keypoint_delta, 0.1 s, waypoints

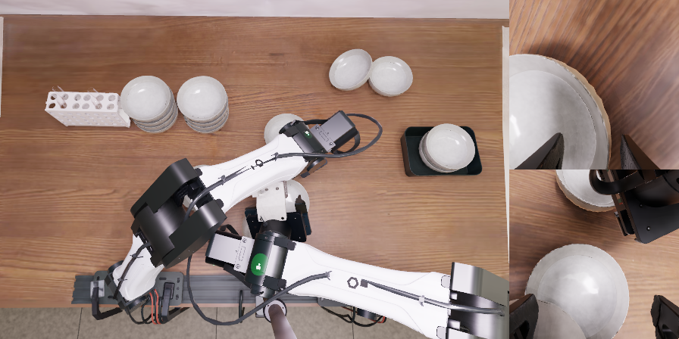R 63 648 118, 22 68 70, 94 -33 3, 71. L 116 726 264, 7 91 40, 55 30 -78, 37. Camera 785, 1 96 28, 100 -1 0

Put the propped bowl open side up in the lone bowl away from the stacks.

R501500500496502499504498500 L498480493504500496499498502
